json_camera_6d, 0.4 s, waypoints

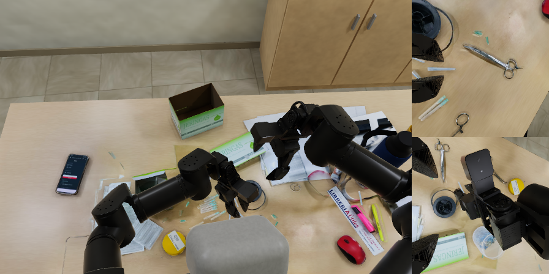R 166 89 1048, -35 56 75, -32 -83 46, 92. L 123 263 1185, 33 73 60, -73 60 -32, 23. Camera 1196, -1 -49 -87
{"right": {"position": [0.166, 0.089, 1.048], "rotation": [-0.881, 0.075, -0.467, -0.316, -0.828, 0.464], "gripper": 0.092}, "left": {"position": [0.123, 0.263, 1.185], "rotation": [0.597, 0.332, -0.730, -0.731, 0.600, -0.325], "gripper": 0.023}}

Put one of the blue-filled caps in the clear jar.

{"right": {"position": [0.166, 0.089, 1.048], "rotation": [-0.882, 0.075, -0.466, -0.315, -0.828, 0.464], "gripper": 0.092}, "left": {"position": [0.125, 0.272, 1.195], "rotation": [0.597, 0.331, -0.731, -0.732, 0.598, -0.327], "gripper": 0.022}}
